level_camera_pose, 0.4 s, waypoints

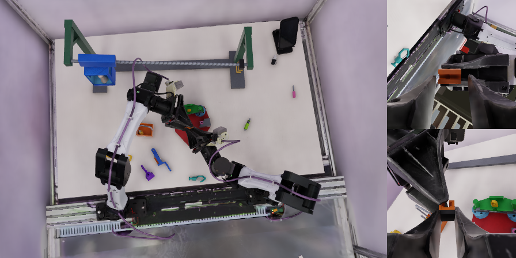R -2 1186 227, -48 -4 88, 76 47 44, 18. L -16 1182 240, 84 49 -21, 51 -86 6, 40. Camera 1391, 1 98 19, 100 -1 0
R500797307452496588576547544018 L496796310584549479551414506040

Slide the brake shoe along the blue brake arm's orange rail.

R500796307452496588576547544000 L486790313585549479551414505041
